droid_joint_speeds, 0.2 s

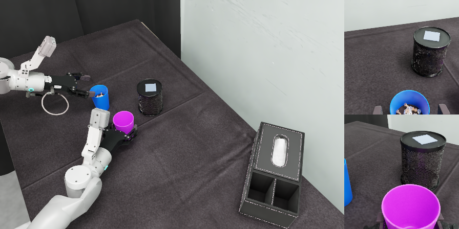R joints 10 14 -43 -85 17 5 -2, 478 89 47, 73 63 -24, 65 -76 -1, 63. L joints 22 38 5 -123 -38 25 13, 433 246 114, 89 -14 -43, -16 -99 0, 72. Camera 311 -484 773, 33 56 -76, 86 -51 0

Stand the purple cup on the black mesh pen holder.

[0.00, 0.00, 0.00, 0.01, 0.00, -0.01, 0.00, 0.44, 0.00, 0.00, 0.00, 0.00, 0.00, 0.00, 0.00, 0.00]
